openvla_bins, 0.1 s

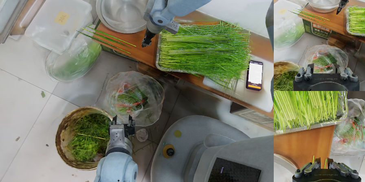R 34 -232 983, -22 20 96, -31 92 -26, 17. L -55 101 776, -2 -36 93, 100 -4 1, 49. Camera 1010, 0 -24 -97

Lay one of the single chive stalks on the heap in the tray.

118 127 132 130 124 133 40 128 128 128 128 128 128 122
